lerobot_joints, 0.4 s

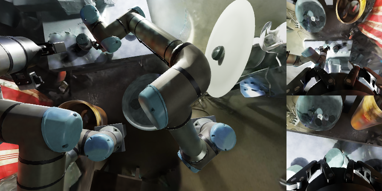R joints 121 -46 73 -118 -91 21, 544 248 502, 0 0 -100, -24 97 0, 67. L joints 73 -127 112 -104 -82 -14, 368 360 902, 49 3 -87, -5 100 0, 87. Camera 132 69 1369, 12 -1 -99, -8 -100 0
{"right_j1.pos": 120.9, "right_j2.pos": -45.9, "right_j3.pos": 73.0, "right_j4.pos": -117.6, "right_j5.pos": -90.9, "right_j6.pos": 20.8, "right_grip.pos": 76, "left_j1.pos": 73.2, "left_j2.pos": -126.7, "left_j3.pos": 111.5, "left_j4.pos": -103.5, "left_j5.pos": -82.4, "left_j6.pos": -13.9, "left_grip.pos": 100}

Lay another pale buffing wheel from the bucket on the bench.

{"right_j1.pos": 120.9, "right_j2.pos": -45.5, "right_j3.pos": 73.1, "right_j4.pos": -118.0, "right_j5.pos": -90.9, "right_j6.pos": 20.8, "right_grip.pos": 30, "left_j1.pos": 73.2, "left_j2.pos": -126.7, "left_j3.pos": 111.5, "left_j4.pos": -103.5, "left_j5.pos": -82.4, "left_j6.pos": -13.9, "left_grip.pos": 100}
